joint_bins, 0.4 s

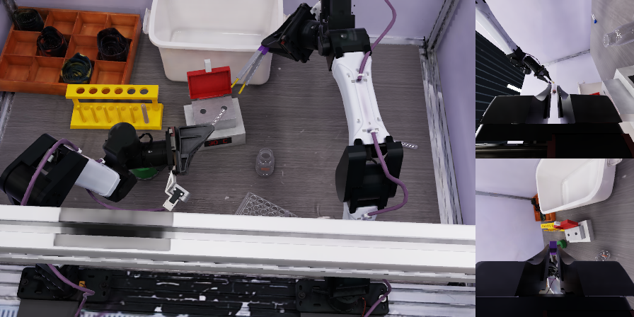R joints 8 106 112 -45 -30 47, 457 -126 316, 60 60 -54, -10 -61 -79, 14. L joints -31 98 29 74 51 109, 291 0 213, 13 -99 6, 39 -1 -92, 11. Camera -391 -88 1284, 50 2 -87, 5 -100 0

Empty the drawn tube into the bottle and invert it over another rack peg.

128 128 127 129 127 128 35 127 126 128 125 126 129 27
